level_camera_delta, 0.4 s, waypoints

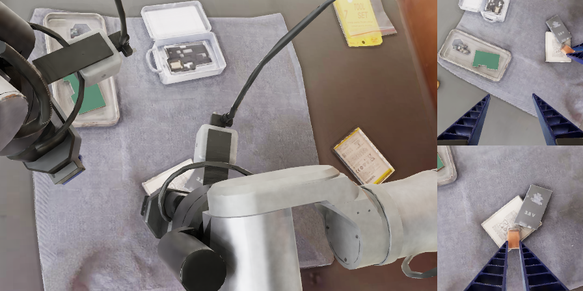R 192 690 205, 3 90 44, 100 0 -6, 18. L 29 626 266, 40 87 30, 61 0 -80, 70. Camera 711, 30 87 38, 94 -33 0

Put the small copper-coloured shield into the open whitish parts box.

R498465508500488500482 L500500500500500500499
